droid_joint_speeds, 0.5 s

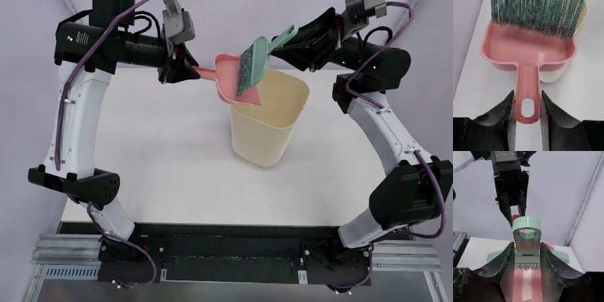R joints 10 93 85 67 -69 47, 327 -83 491, 3 95 31, 98 -9 18, 24. L joints -15 101 136 -74 52 47, 330 94 421, 26 -88 -40, -95 -18 -24, 26. Camera -122 13 835, 50 2 -87, 2 -100 -1

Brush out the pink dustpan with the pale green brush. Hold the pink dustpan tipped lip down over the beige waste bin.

[0.07, 0.17, 0.02, 0.30, 0.00, 0.07, 1.00, 0.00, -0.01, 0.00, 0.00, 0.00, 0.00, 1.00]
